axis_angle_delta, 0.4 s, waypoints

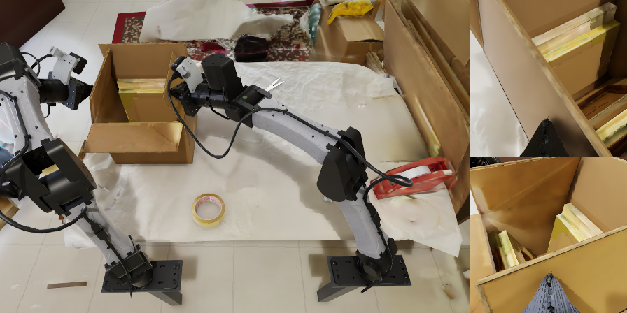R 411 212 290, 44 84 -31, 88 -47 -1, 0. L 435 442 284, 66 -43 -62, -55 -84 -1, 0. Camera -162 49 844, 55 0 -84, -2 -100 -1

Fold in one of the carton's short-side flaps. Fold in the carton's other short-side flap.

right position: -0.4 3.1 -7.0; rotation: -0.85 0.50 -0.17 12.7
left position: 0.8 -4.6 -5.3; rotation: 0.37 0.76 0.54 15.2
